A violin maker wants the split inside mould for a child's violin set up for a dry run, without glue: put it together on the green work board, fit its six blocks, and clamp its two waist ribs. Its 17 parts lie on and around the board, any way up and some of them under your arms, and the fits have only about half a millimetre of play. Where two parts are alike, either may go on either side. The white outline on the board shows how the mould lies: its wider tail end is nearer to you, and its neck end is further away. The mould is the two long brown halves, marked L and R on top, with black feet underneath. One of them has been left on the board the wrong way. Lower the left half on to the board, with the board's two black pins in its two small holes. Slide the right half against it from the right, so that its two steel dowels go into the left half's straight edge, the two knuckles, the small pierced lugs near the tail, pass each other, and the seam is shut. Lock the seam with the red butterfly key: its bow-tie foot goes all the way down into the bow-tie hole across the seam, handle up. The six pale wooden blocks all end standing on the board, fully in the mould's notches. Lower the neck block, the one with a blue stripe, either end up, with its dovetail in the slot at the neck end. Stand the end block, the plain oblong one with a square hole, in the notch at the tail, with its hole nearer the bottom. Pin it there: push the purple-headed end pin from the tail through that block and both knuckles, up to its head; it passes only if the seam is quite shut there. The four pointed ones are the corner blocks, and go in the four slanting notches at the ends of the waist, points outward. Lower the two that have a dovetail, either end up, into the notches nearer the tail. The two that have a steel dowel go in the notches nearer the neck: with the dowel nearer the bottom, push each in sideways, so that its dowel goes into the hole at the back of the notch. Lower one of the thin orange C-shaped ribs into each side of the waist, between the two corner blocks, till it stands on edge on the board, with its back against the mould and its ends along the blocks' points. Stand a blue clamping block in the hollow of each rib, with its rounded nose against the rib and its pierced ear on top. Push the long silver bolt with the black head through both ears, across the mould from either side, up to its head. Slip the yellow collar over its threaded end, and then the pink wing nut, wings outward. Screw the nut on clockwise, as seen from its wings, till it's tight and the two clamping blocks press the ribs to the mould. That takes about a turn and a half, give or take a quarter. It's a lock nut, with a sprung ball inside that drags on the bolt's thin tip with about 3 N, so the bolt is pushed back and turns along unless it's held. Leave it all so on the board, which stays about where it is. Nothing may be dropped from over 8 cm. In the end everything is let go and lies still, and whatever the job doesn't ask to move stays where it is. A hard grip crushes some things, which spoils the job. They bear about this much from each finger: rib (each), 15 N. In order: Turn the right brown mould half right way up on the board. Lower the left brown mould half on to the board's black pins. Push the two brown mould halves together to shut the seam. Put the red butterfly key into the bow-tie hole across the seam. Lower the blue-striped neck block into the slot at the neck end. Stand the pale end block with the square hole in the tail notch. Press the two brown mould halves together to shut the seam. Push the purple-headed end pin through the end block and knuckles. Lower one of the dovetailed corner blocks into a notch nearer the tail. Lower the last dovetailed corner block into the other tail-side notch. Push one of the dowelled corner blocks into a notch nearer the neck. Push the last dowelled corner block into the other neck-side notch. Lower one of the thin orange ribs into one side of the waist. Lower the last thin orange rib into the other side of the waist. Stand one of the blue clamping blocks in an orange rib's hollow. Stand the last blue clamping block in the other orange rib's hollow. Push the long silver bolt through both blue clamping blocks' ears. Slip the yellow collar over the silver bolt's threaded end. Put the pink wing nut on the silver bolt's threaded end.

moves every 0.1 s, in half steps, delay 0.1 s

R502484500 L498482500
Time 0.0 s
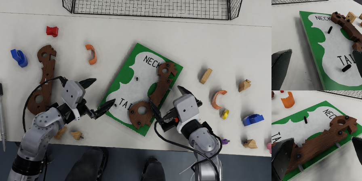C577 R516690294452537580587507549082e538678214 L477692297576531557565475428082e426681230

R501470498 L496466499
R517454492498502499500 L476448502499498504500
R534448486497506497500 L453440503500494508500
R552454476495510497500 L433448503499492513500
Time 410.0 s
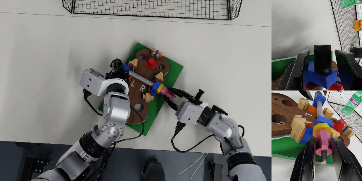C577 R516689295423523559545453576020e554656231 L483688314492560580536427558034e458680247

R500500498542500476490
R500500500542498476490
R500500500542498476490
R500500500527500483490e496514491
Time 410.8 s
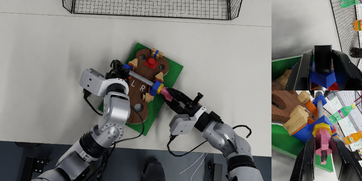C577 R516688295426516566533423555020e553658229 L483688315492560580536427558024e458680247

L500502498500500500487
L500502498500500500487
L500502498500500500487
hold
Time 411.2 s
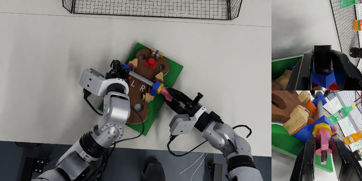C577 R516688295426516566532423555020e553659229 L483688315492560580536427558023e458680247

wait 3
R500500500485500508490
R502500500471500517490
R502500500460500524490
R500500500458502524490
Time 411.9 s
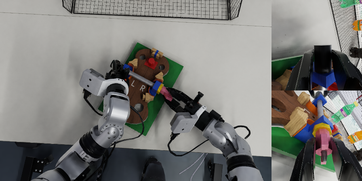C577 R516688295425518564537431562020e553658229 L483688314493560580536427558023e458680247

R500500500456502525490
R500500500456500525490
R500500500456500525490
R500500500456500525490
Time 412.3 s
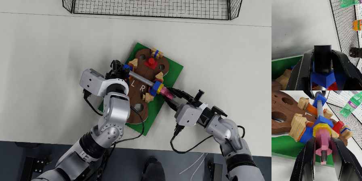C577 R516689295422523558545457578020e554657230 L483688314493560580536427558023e458680247

R500500500456502525490
R500500500454502525490
R500500500454500525490
R500500500456500525490
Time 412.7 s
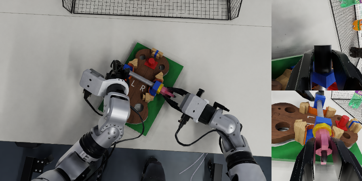C577 R516689295419526552550485585020e554656231 L483688314493560580536427558023e458680247

R500502500456500525490
R500500500456500525490
R500502498456500525490
R500502498457500526490
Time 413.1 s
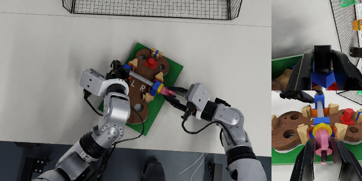C577 R516689295415526545550513586020e553655234 L483688314493560580536427558023e458680247

R500500498456500525490
R500500498454500525490
R500500498454500525490
R500500498456500525490
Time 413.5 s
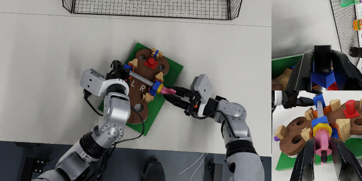C577 R516689295411524540546538580020e551655237 L483688314493560580536427558023e458680247

R500502498456500525490
R500502498456500525490
R500502498471500515490
R500500498485500508490
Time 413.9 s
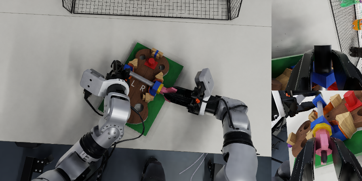C577 R516689295408520534538565566020e547655241 L483688314493560580536427558023e458680247

hold
hold
hold
L500500500500500500514
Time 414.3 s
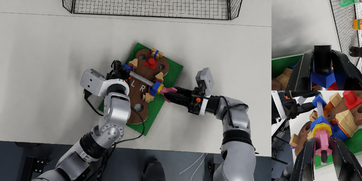C577 R516689295408519534538566565020e547655242 L483688314493560580536427558023e458680247

R500500500 L500500500500500500513
R500500500514500491490 L500498502500500498510
R500500502529500483490 L505492503
R498500500542500478490 L505492503
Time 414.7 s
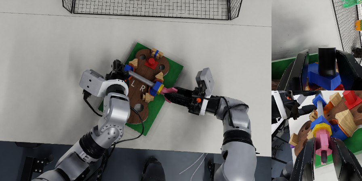C577 R516689295409521535540561568020e548655241 L482689314492560579536428559035e458680247

R499498502544500475490 L505494503
R497498503546500475490 L504496501
R499498502544500475490 L504498501
R499498502544500475490
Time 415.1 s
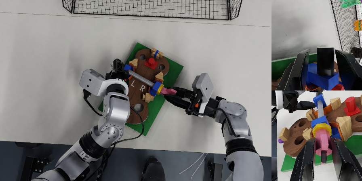C577 R516689295412524541547536580020e551655236 L483689314493560580536427558035e458680247

R499498502543500474490
R499500502543500474490
R498500500544500475490
R498500500544500475490
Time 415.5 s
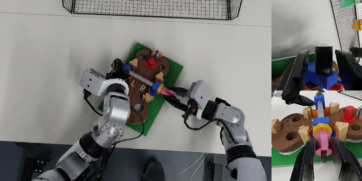C577 R516689295415525546550512586020e553655233 L483688314493560580536427558035e458680247

R498500500544500475490
R498500500544500475490
R498500500544500475490
R500500500542500476490
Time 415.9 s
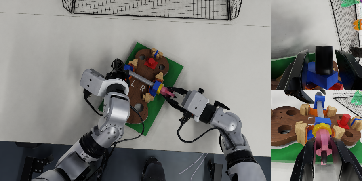C577 R516689295419524554550479584020e554656231 L483688314493560580536427558035e458680247

R498500500542500476490
R500500498542500476490
R500500498542500476490
R500500498542500476490
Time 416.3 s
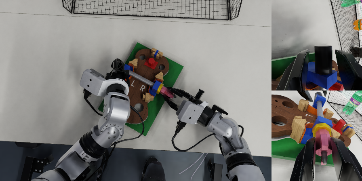C577 R516688295423522560545453576020e554657230 L483689314493560580536427558035e458680247

R500500500542500476490
R500500500544500475490
R498500500544500475490
R500500500529500483490
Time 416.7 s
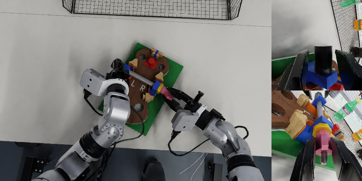C577 R516688295425518564538432563020e553658229 L483689314493560580536427558035e458680247

R500500500512500491490
Re497510495 L500500500500500500475
Re497510495 L500500500500500500474
L500500500500500500485
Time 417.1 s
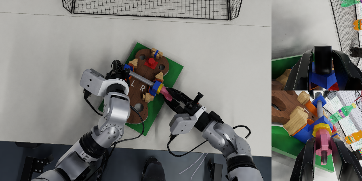C577 R516688295426516566534425557020e553659229 L483688315493560580536427558023e458680247

L498500499498500500487
L498500499498500500487
L498500499500500500487
L500500500
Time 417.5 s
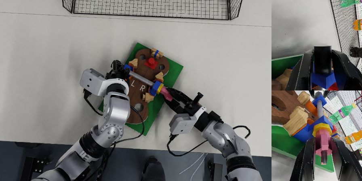C577 R516688295426516566534425557020e553659229 L483688314493560580536427558023e458680247

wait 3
R500500500486500509490
R500500500471500517490
R500500500460500524490
R500500500458502524490
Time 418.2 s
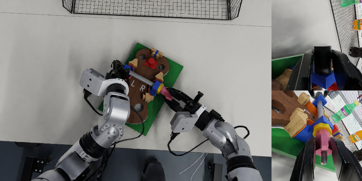C577 R516688295425519563538435566020e553658229 L483688314493560580536427558023e458680247

R500500500457502526490
R500500500457502526490
R500500500457502526490
R500500500457500526490
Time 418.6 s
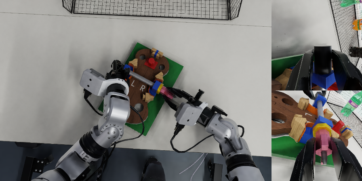C577 R516688295422524558546458579020e554657230 L483688314493560580536427558023e458680247

R500502500455500527490
R500502500455500527490
R500502498455502527490
R500502498455502527490
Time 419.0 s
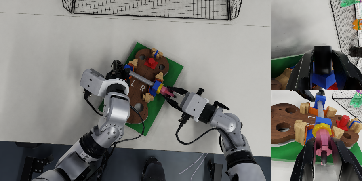C577 R516689295418526551549486586020e553656231 L483688314493560580536427558023e458680247

R500502498457502526490
R500502498457502526490
R500502498457502526490
R500500498455500529490
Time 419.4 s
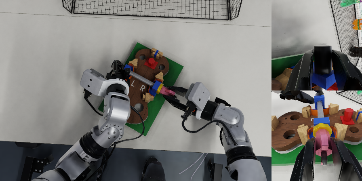C577 R516689295415526546550511586020e553655233 L483688314493560580536427558023e458680247

R500500498455500529490
R500502498455502529490
R500502498455502527490
R500502498455502527490
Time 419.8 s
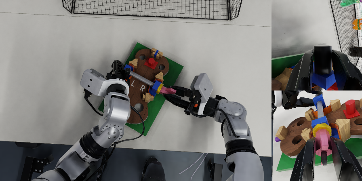C577 R516689295411524539546540579020e551655237 L483688314494560580536426558023e458680247

R499502496455500527490
R499502496457500526490
R500500500500500500490
R500500500500500500490
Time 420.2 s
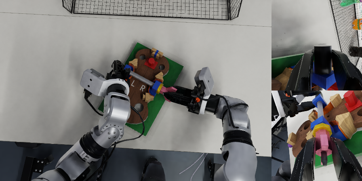C577 R516689295408521534539563567020e547655242 L484688314494560580536426558023e458680247

hold
hold
hold
hold
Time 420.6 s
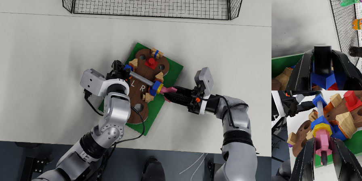C577 R516689295408521534540561568020e547655242 L484688314494560580536426558023e458680247

hold
R498500500500500500519 L500500500500500500514
R500500500500500500519 L500500500500500500512
R500498502502500501514 L500500500500500500509
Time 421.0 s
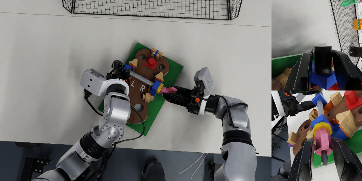C577 R516689295408522533539563567036e547655242 L483689314492560579536427559034e458680247

R503496503 L502494501
R503496503 L502494501
R502496501 L502494501
R502496501 L502496501
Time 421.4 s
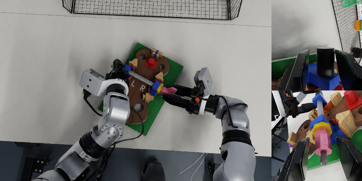C577 R516689295408521533539562568037e547655242 L483689314492560579536427559034e458680247

R526482498 L502496501
R552470494
R560456494
R552454494
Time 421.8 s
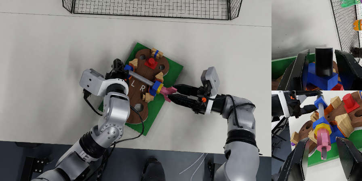C577 R522684294408520534539561569037e547653242 L483688314493560580536427558034e458680247

R540460495
R523476495
R518482496
R518482496
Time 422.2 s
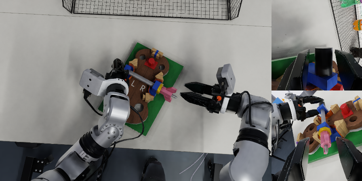C577 R527679294408520534539562569037e549650243 L483688314493560580536427558034e458680247

R516480496
R516482496
R512484497
R510482500
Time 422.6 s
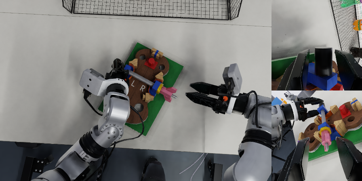C577 R530676293409522534540561568037e550647242 L483688314493560580536427558034e458680247

R511482502
R511482502
R508488500
R506492501
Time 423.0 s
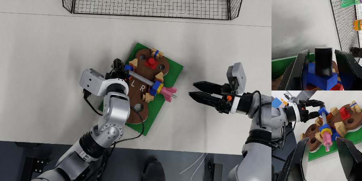C577 R531674293409522535541561568037e551646241 L483688314493560580536427558034e458680247

R502496501
R504496501
R504496501
R504498501
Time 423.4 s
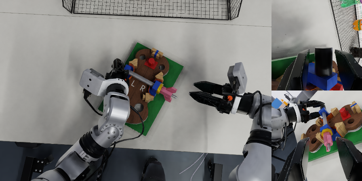C577 R531673293409522535540561568037e551645241 L483688314493560580536427558034e458680247

hold
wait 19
R500500500500500500500 L499490486
L496480474
L484468475506500507500
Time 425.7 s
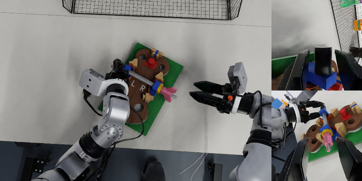C577 R531673293409521535540562568037e551645241 L483687313494561579535427559034e457680247

L472460484511498512500
L453462509519498520500
L439468529527498527500e472508494
L453480527520500522500e483508490
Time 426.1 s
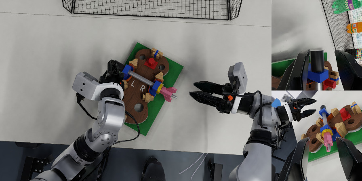C577 R531673293409521535540562568037e551645241 L477680313489551585542425551034e454681246

L448480531520500522500
L439476539525502527500
L450482530520502522500
L451484528518504523500
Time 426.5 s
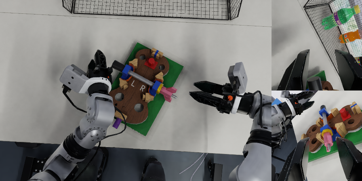C577 R531673293409521535540562568037e551645241 L468677319483537591553426540034e448681247

L446480531519506528500
L432476534523508536500
L436474533523510536500
L439476529519514537500
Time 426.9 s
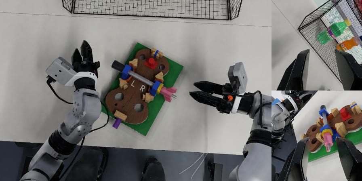C577 R531673293409521535540562568037e551645241 L459673324483522596568433528034e438680247

L440476526517516537500
L441480520513516536500
L444480517513518536500e443480486
L447482512511520537500e443476483
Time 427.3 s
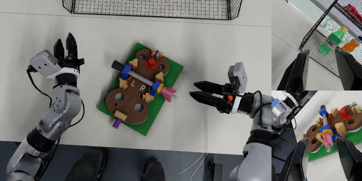C577 R531673293409521535540562568037e551645241 L451669328491510599585448513034e427676246

L447482510509520537500
L446484504506522536500
L449488502502522534500
L448492496498524533500
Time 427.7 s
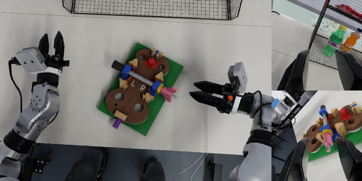C577 R531673293409521535540562568037e551645241 L445668328503506600594466499034e418671244

L447490494498524533500
L446490488493524532500
L447490486493524530500
L447488477488524529500
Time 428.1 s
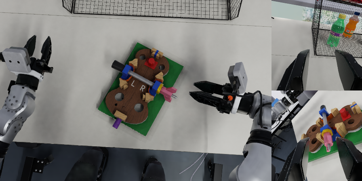C577 R531673293409521535540562568037e551645241 L438669326519513597597486482034e409662240

L447486473488524527500
L447480467485524524500
L451476464483524523500
L456468461484524518500
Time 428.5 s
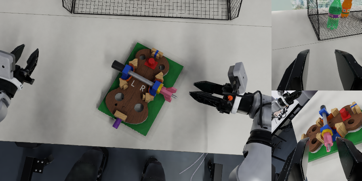C577 R531673293409521535540562568037e551645241 L430672317534531589593500464034e402650234

L465462465487520513500
L471458474490516509500
L479460480493512506500
L482464486495508505500
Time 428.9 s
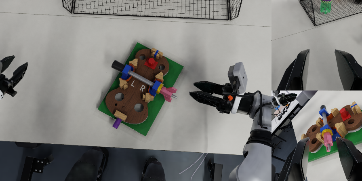C577 R531673293409521535540562568037e551645241 L426670310542543580588502453034e400642230

L483470490497506505500
L484474491497504505500
L484476491499504504500
L484478491499502504500
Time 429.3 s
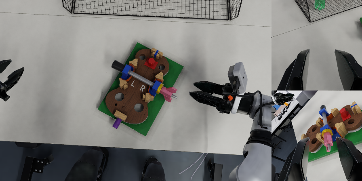C577 R531673293409521535540562568037e551645241 L425668307546547575585499448034e400640228

L484480491499502504500
L485482495499500504500
L486484501
L487484505
